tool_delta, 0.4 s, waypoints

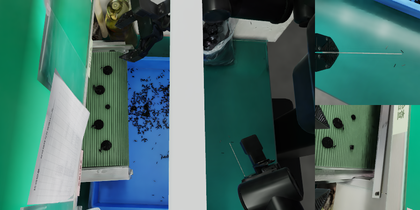R -130 860 422, -80 58 -12, -14 1 99, 103. L 300 1024 8, 0 100 -1, 93 0 37, 2. Camera 1122, 0 97 25, 100 0 0

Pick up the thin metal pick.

L534446469504502511498
